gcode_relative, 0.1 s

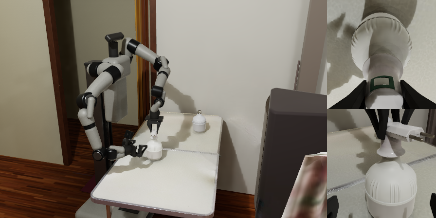R 261 -243 134, 33 94 -6, 94 -33 -2, 90. L 311 -145 177, 0 -4 -100, 97 23 -1, 32. Camera 922 -1650 914, -32 88 -34, 94 35 0

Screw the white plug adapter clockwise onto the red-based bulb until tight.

T1 G91 G1 X-0.1 Y-0.1 Z-0.5
T2 G91 G1 X-0.6 Y0.5 Z0.0 A0.3 B-0.1 C-1.4 S21.4
